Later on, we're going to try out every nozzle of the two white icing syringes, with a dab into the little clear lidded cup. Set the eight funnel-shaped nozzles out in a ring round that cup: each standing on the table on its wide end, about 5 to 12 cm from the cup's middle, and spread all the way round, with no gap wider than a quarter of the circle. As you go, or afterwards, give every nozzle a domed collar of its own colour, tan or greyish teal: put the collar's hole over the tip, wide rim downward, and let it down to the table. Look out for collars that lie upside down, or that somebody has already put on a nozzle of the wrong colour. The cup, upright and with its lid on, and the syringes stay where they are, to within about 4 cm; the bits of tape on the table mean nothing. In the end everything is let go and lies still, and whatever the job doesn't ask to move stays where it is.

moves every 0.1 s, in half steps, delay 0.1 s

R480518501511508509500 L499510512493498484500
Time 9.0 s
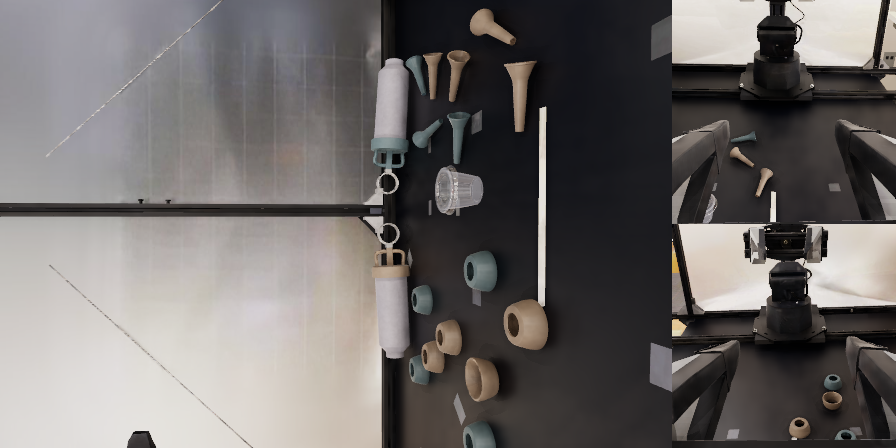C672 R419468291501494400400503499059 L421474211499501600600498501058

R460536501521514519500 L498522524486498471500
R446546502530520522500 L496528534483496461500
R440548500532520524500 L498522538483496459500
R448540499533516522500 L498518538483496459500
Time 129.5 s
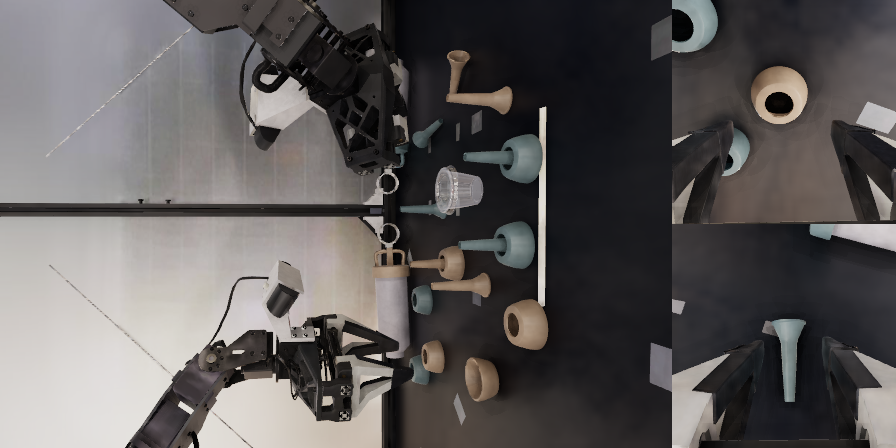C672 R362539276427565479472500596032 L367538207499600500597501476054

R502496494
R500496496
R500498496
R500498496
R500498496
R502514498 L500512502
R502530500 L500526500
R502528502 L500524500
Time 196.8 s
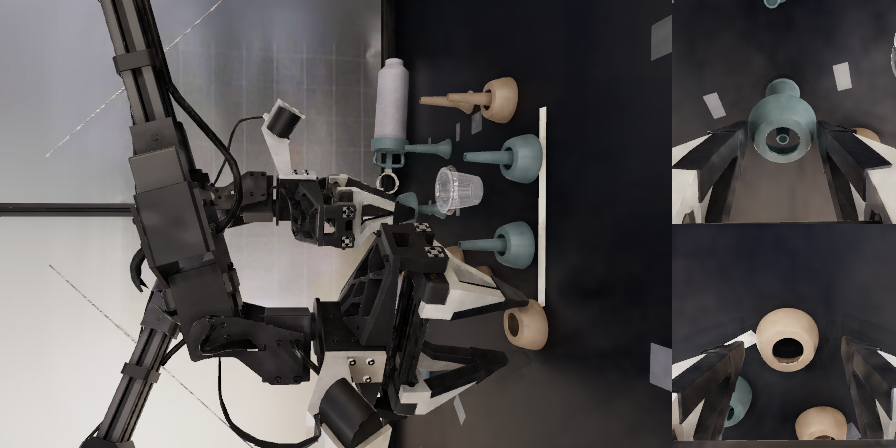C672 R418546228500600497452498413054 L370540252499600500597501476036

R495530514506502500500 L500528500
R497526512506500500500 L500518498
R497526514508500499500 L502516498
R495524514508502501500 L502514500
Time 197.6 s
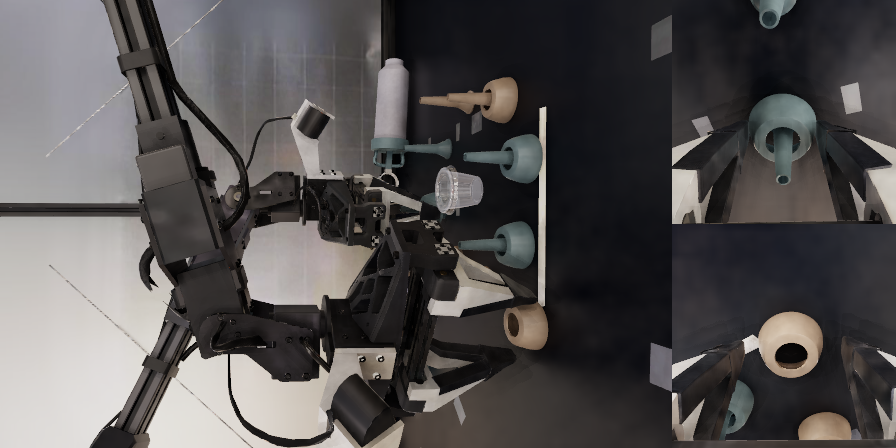C672 R418546228500600497452498413054 L370546252499600500597501476036

R495524514508500501500 L502506500
R495524514508502501500
R497526512506502500500
R497526510
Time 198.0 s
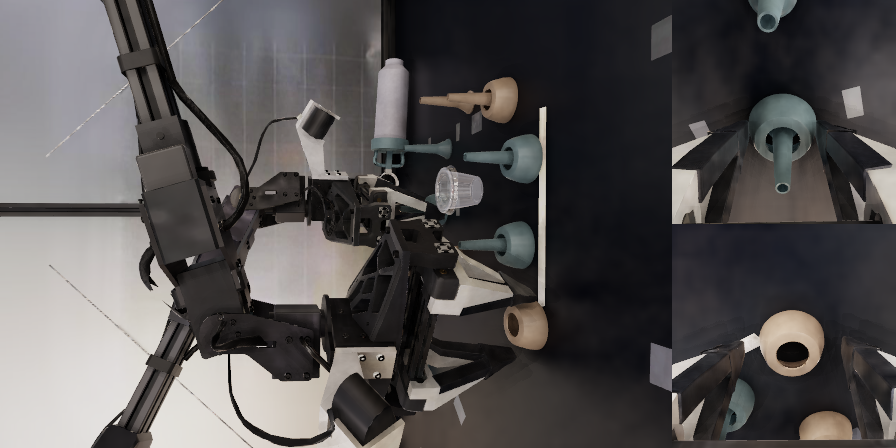C672 R417546229500600498452498413054 L370547252499600500597501476036

R497524510
R497524512506502500500
R497524514508500499500
R497524512506502500500
R495526512506502500500
R497524512506502500500
R497524512506500500500
R497524512506502500500
R497524512506502500500
R497524512506502500500
R497524514508500499500
R497524512506502500500
R497524512506502500500
R497524512506502500500
R497524512506500500500
R497524512506502500500
R495524512506502502500
R497524512506502500500
R497524512506500500500
R497524512506502500500
R495530514506502500500 L500500500500500500514
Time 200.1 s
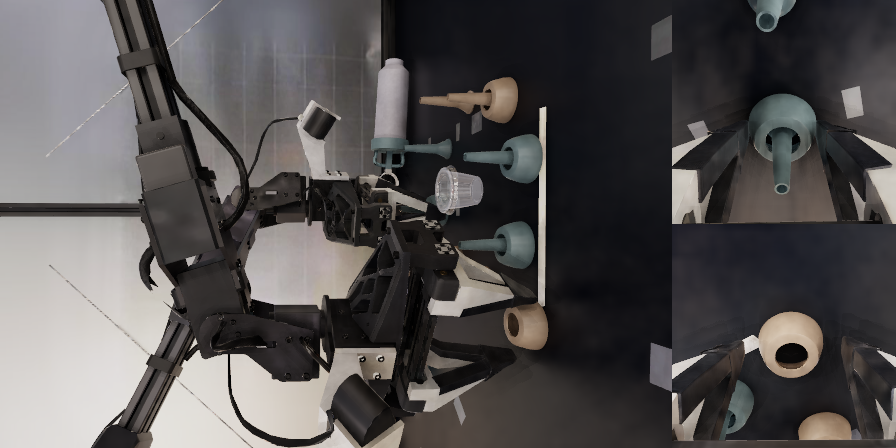C672 R418546228500600497452498413054 L370547251499600500597501476036

R495534516506502500500 L500500500500500500513
R495534516508502501500 L500500500500500500509
R495528514506502502500
R495526514506500500500
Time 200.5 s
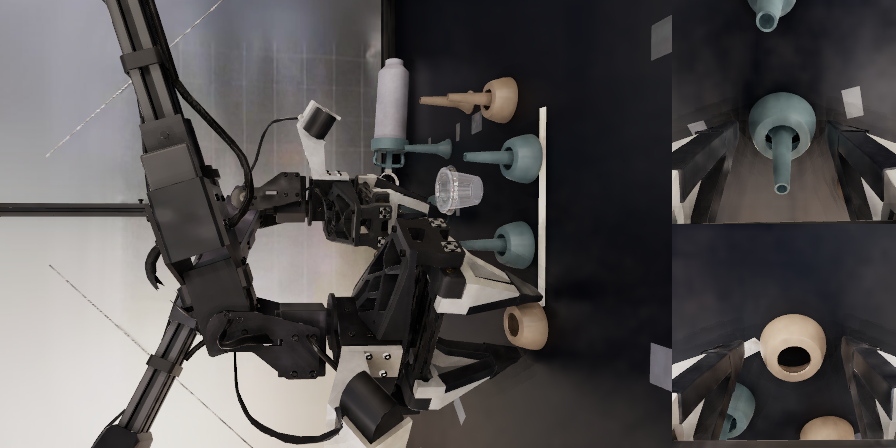C672 R417547229500600497452498413054 L370547251499600500597501476048

R495526514506502500500
R495524514506502500500
R497524512506502500500
R497522512506502500500
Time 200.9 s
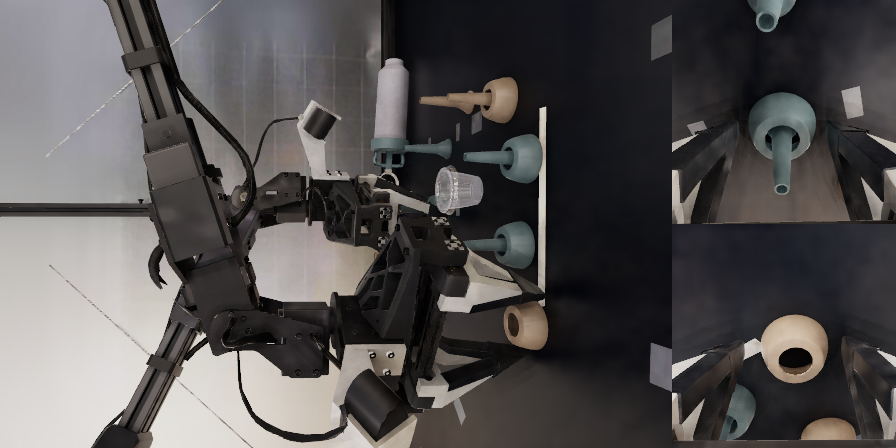C672 R417548229500600498452498413054 L370547251499600500597500476048

R495522512506502500500
R495522512506502500500
R497522512506500500500
R495522512506502500500
R497522512506502500500
R497522512506502500500
R497522512506502500500
R495522512506502500500
R497520510
R495520510
R497520510
R497520510506500500500
R497520510
R497520508
R497520508
R497520508
R499518508
R497518508
R499518508
R499518508
R499516508504500500474
R499516508504500500474
R499514508504500500484
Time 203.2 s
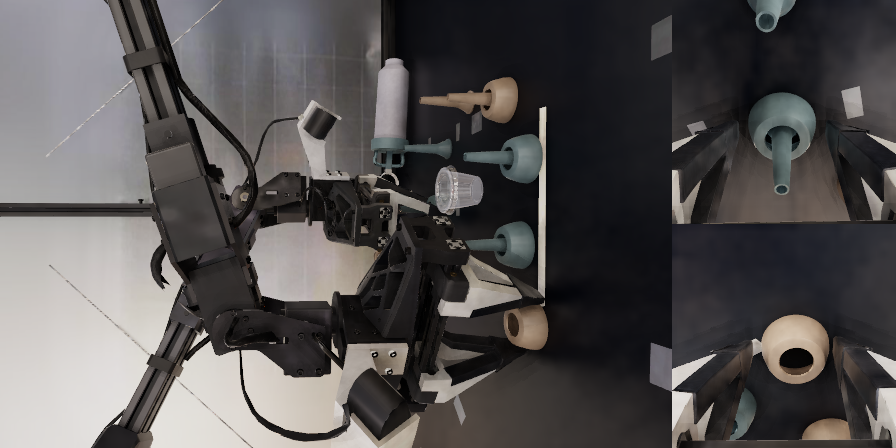C672 R417548229500600498452498413041 L370547251499600500597500476048

R499516510506502500491
R499516510504500500491
R501514508504500500492
R499514508
R499514508
R499516510
R499516510
R499514508
R499514508
R499514508 L496474504500500500506
R499516510 L495448508500500500506
R499514508 L487432489500512500500
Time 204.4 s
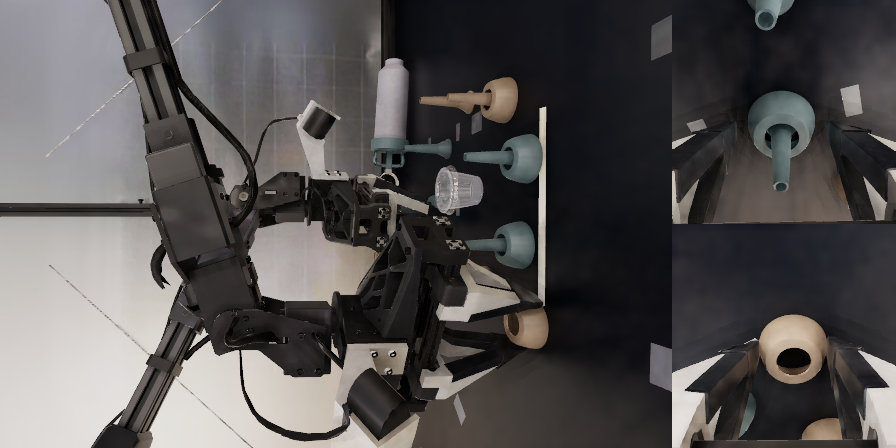C672 R417548229500600498451498413037 L370546251500600499597500476052

R499514508 L480424467502524502500
R499514508 L480432465506522502500
R499516510 L475446448504522502500
R499516510 L477456431504528502500
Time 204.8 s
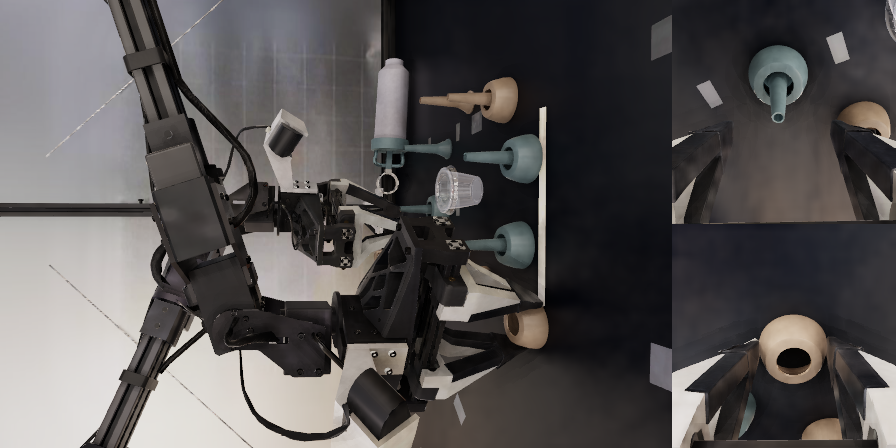C672 R417548229500600498451498413037 L369538247500600498593499463053

R501514508 L482462441504524502500
R498486502 L478464437504526502500
R498458496 L475470431502534502500
R499460492 L479474449502524502500
